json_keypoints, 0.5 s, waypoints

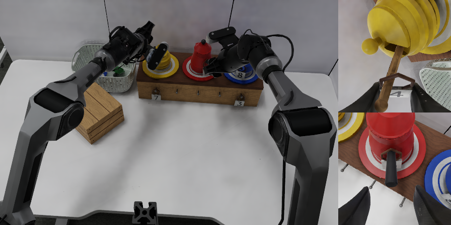R 515 -140 186, 49 29 -82, 51 -86 0, 45. L 593 95 193, 75 -4 -66, -54 53 -65, 29. Camera -205 -59 891, 61 5 -79, 9 -100 0
{"right": {"points": [456.1, -175.8, 284.0, 498.8, -112.3, 185.9, 532.0, -168.6, 185.7]}, "left": {"points": [503.5, 99.9, 272.1, 579.9, 108.3, 176.7, 606.7, 81.9, 208.6]}}

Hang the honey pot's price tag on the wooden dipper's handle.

{"right": {"points": [456.2, -175.9, 284.0, 498.8, -112.3, 186.0, 532.3, -168.9, 185.8]}, "left": {"points": [503.2, 93.6, 272.2, 589.4, 93.9, 188.1, 600.0, 83.1, 201.3]}}
